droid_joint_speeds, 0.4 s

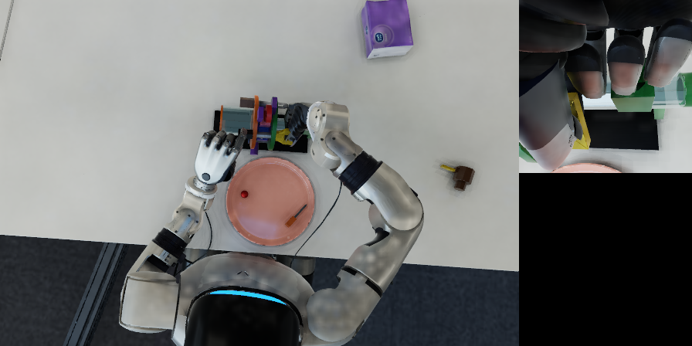R joints -70 -41 70 5 9 50 53, 305 -44 119, -63 28 -73, -77 -14 62, 6, tips -8 -88 120, -11 -107 120, -1 -82 78, 13 -84 74, 29 -88 66. L joints 7 18 -28 -4 73 9 44, 297 43 126, 71 -64 -29, 32 -6 94, 17, tips 22 77 131, 19 106 130, 20 80 83, 32 82 74, 44 86 63. Camera 132 -11 899, 12 2 -99, 13 -99 0

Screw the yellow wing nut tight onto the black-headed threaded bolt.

[0.00, 0.00, 0.00, 0.00, 0.00, 0.00, 0.00, 1.00, 0.000, 0.000, 0.000, 0.000, 0.000, 0.000, 0.000, 0.000, 0.000, 0.000, 0.000, 0.000, 0.000, 0.000, 0.000, 0.01, 0.00, 0.00, -0.01, 0.00, 0.04, 0.01, 0.67, -0.002, -0.010, 0.004, -0.001, 0.006, 0.003, 0.000, 0.000, 0.000, 0.000, 0.000, 0.000, 0.000, 0.000, 0.000]
